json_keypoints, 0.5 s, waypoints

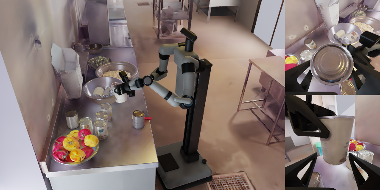R 492 21 241, 54 82 16, 84 -53 -14, 89. L 519 33 309, 40 -74 -54, -90 -43 -8, 85. Camera 895 1488 1280, -29 -77 -56, -94 35 0
{"right": {"points": [426.9, -78.2, 221.1, 446.6, 49.2, 248.3, 537.9, -8.2, 233.2]}, "left": {"points": [471.2, 121.7, 374.2, 472.0, 10.4, 305.1, 566.3, 55.7, 313.0]}}

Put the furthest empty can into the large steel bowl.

{"right": {"points": [446.7, -52.6, 228.0, 468.3, 75.0, 254.1, 559.4, 15.4, 238.1]}, "left": {"points": [471.4, 122.1, 373.8, 474.6, 11.9, 305.0, 564.3, 55.0, 312.6]}}
